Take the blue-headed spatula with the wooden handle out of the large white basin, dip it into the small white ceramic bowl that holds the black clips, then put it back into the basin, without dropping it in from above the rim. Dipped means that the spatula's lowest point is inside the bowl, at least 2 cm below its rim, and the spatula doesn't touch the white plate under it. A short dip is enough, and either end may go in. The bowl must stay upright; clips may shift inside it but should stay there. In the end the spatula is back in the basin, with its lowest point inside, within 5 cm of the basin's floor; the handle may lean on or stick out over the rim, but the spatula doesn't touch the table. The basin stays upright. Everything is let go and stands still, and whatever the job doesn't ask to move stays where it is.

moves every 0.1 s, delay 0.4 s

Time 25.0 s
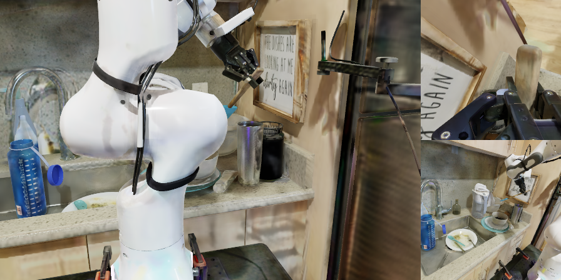C517 R532532506566573482436542436020e473452402

R506527550500496506490
R505523540499497505490
R504525541499496506490
R502528544499495506490
R501531548499493507490
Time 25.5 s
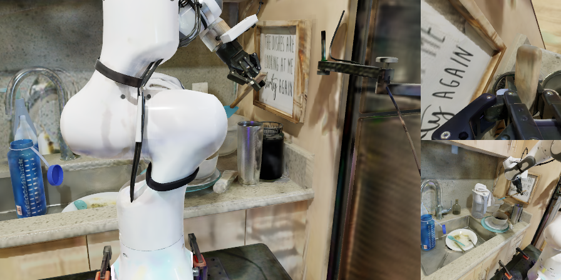C517 R535536519566574486438543435020e473455413

R500526539499495506490
R497529540499494507490
R494530542499493507490
R492533547498492508490
R493528538498494507490
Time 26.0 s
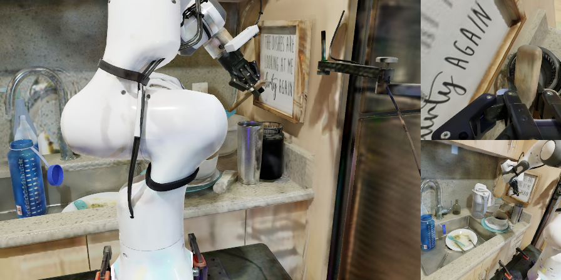C517 R537544532565576491441542431020e474460423

R492531539498493507490
R491535540499491507490
R489539543499489508490
R491533535499492507490
R493536534500489505490
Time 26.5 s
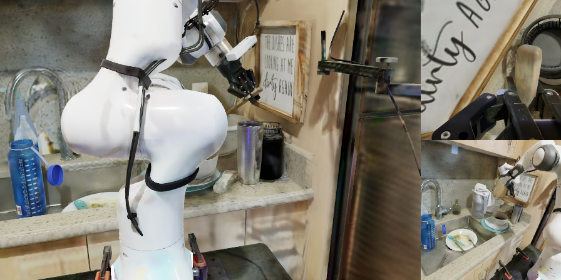C517 R535551543563578496445541427020e475466432

R495538534500487504490
R496539533500485504490
R499531524500489503490
R503526522500487501490
R506522521500485499490
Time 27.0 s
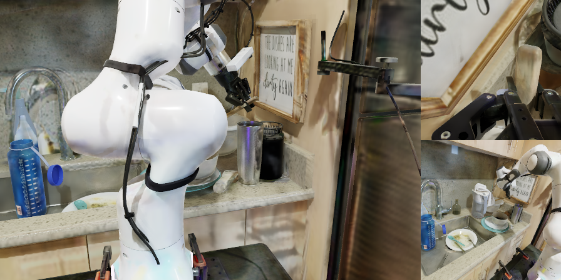C517 R532560553561579504452540422020e475471438

R506522520499484499490
R505520514499488500490
R505519512498489500490
R504516511498489500490
R504515511498488500490
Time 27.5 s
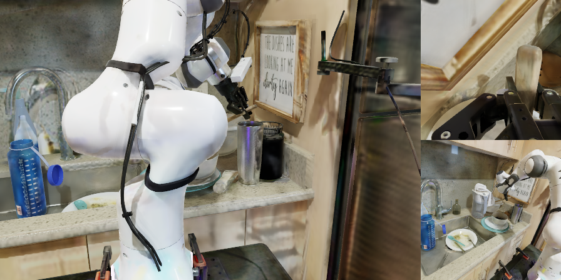C517 R532569563559579516467542415020e477475442

R505514510499489500490
R505515509499489500490
R504513507499492500490
R503513506498492500490
R503512507498493500490
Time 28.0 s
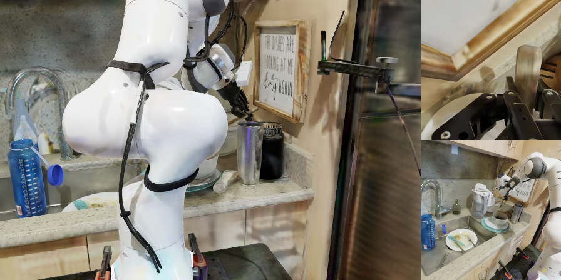C517 R534572566558578523479542412020e479476443

R502512505498494501490
R502511504499496501490
R502511503499497501490
R501511502
R501510502
